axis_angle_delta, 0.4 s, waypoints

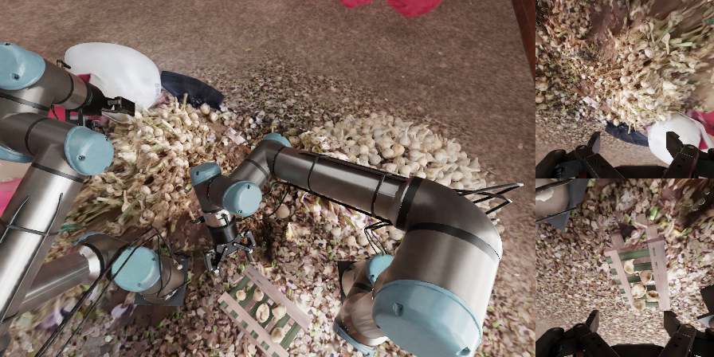R 9 73 338, -57 -22 -79, 56 -81 -18, 87. L 377 414 579, 50 1 -87, -2 100 0, 87. Camera -142 -22 1130, 50 1 -87, 2 -100 0

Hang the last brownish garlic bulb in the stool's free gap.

done
